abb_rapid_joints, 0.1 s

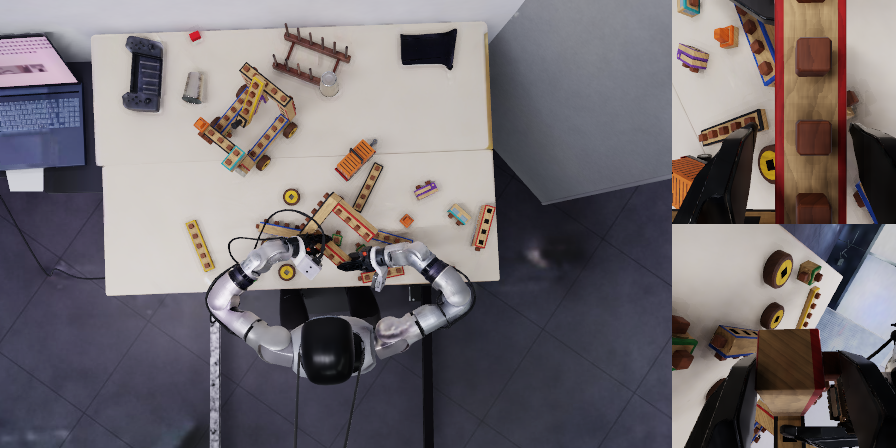R joints -66 -79 67 -18 -57 -47 -21, 192 -44 131, -7 87 -49, -42 42 80, 43. L joints -60 60 -48 -16 -8 -8 -60, 247 7 129, 1 -72 -70, -56 58 -60, 50. Camera 240 -24 1505, 5 -1 -100, -9 -100 0
T_ROB_R: MoveAbsJ [-66.2,-78.9,66.7,-18.3,-57.1,-46.7,-20.7], vmax, fine, tool0;
T_ROB_R: g_MoveTo 42.7;
T_ROB_L: MoveAbsJ [-59.7,59.8,-47.9,-16.2,-8.3,-8.1,-59.6], vmax, fine, tool0;
T_ROB_L: g_MoveTo 50.3;

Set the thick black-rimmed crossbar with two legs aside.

T_ROB_R: MoveAbsJ [-66.2,-78.9,66.7,-18.4,-57.0,-46.7,-20.6], vmax, fine, tool0;
T_ROB_R: g_MoveTo 0.0;
T_ROB_L: MoveAbsJ [-59.2,59.4,-48.3,-16.7,-7.6,-7.6,-59.0], vmax, fine, tool0;
T_ROB_L: g_MoveTo 8.6;
